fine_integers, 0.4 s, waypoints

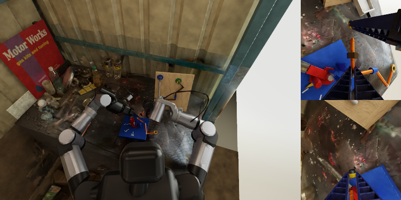R 535 -62 135, 63 14 -76, -56 -60 -57, 15. L 479 4 135, 4 -73 -68, -56 -58 59, 7. Camera -115 -40 1040, 63 -4 -78, -6 -100 0
53530,-6223,13540,-23688,11000,-7622,1494,47904,396,13467,22427,-6688,3428,723

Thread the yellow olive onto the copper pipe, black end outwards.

53007,-5329,13693,-23552,10973,-7655,0,47885,390,13439,22427,-6691,3436,0
